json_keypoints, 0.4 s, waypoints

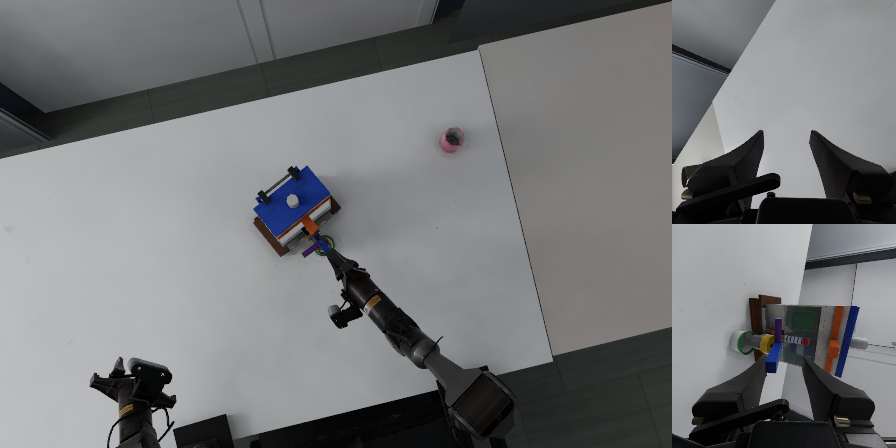R 359 -85 134, 81 42 -40, 36 18 92, 46. L 232 355 217, 62 16 -76, -48 -69 -54, 60. Camera 237 -64 1499, 15 -3 -99, -22 -98 0
{"right": {"points": [261.6, -135.9, 181.9, 347.0, -91.1, 103.2, 370.9, -79.0, 164.1]}, "left": {"points": [157.3, 335.6, 308.8, 213.2, 327.5, 195.7, 251.4, 382.6, 238.6]}}

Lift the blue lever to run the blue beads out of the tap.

{"right": {"points": [265.8, -133.4, 206.9, 353.2, -88.5, 130.6, 375.7, -77.3, 191.2]}, "left": {"points": [157.3, 335.6, 308.9, 213.1, 327.3, 195.6, 251.5, 382.7, 238.7]}}
